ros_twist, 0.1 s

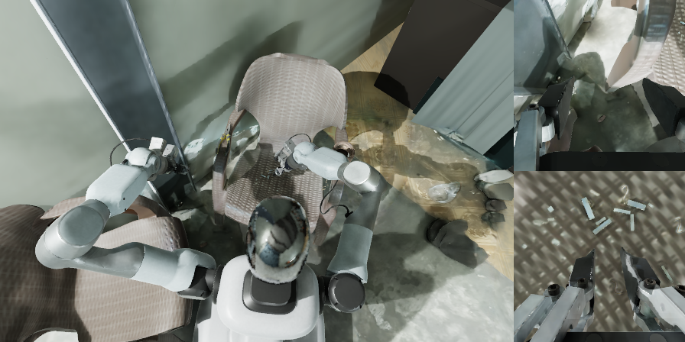R 608 -10 75, 13 37 -92, 69 -70 -19, 22. L 449 393 322, 45 -14 -88, -17 -98 7, 62. Camera -144 37 1393, 50 3 -87, 10 -99 2

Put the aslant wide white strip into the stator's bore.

right_twist: {linear: {x: 0.022, y: 0.079, z: -0.027}, angular: {x: 0.11, y: -0.02, z: 0.49}}
right_gripper: {position: 0.021}
left_twist: {linear: {x: -0.001, y: 0.000, z: -0.004}, angular: {x: 0.00, y: 0.00, z: 0.00}}
left_gripper: {position: 0.062}
